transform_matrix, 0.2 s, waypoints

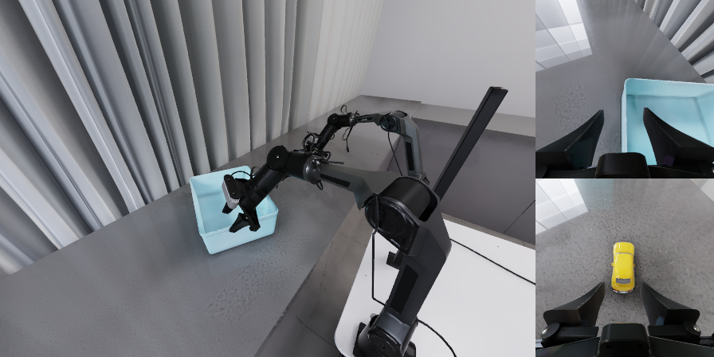R 471 -277 41, 31 47 -83, 84 -54 1, 60. L 418 326 141, 44 49 -75, 85 -49 18, 60. Camera 105 584 533, 49 -67 -55, -81 -59 0
right matrix: 0.444 0.841 0.309 0.471 0.698 -0.541 0.469 -0.277 0.561 0.008 -0.827 0.041; gripper: 0.060
left matrix: 0.284 0.853 0.438 0.418 0.720 -0.491 0.490 0.326 0.634 0.176 -0.753 0.141; gripper: 0.060

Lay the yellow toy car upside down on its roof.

right matrix: 0.445 0.847 0.290 0.474 0.707 -0.531 0.466 -0.268 0.549 -0.003 -0.836 0.022; gripper: 0.058
left matrix: 0.279 0.856 0.435 0.418 0.722 -0.486 0.492 0.326 0.633 0.177 -0.754 0.140
